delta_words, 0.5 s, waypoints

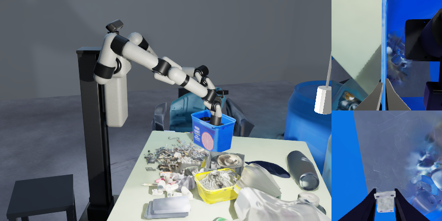R 246 784 1693, -11 98 -15, 82 18 55, 23. L 285 678 1812, 28 81 -51, -81 -9 -57, 3. Camera 831, 0 34 94, 100 0 0

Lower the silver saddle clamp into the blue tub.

R right 1 down 12 near 1 tipaway 0 close 23 L right 0 tipaway 0 close 3
